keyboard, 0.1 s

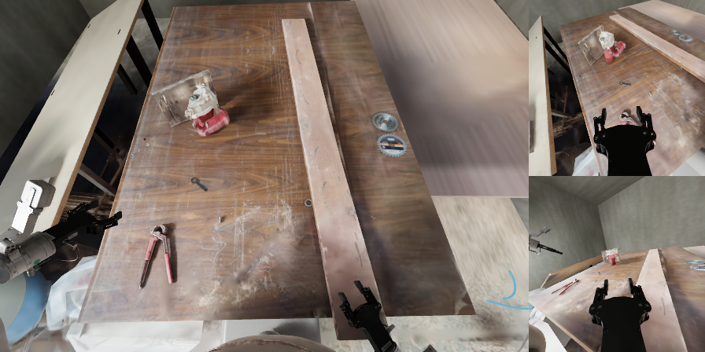R 205 673 32, -48 -19 86, 85 14 51, 47. L -425 574 219, 30 60 74, 92 3 -40, 71. Camera 854, -2 88 48, 100 2 0

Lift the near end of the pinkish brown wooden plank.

R> a3 f3 s11 k1 e1 j4 x1
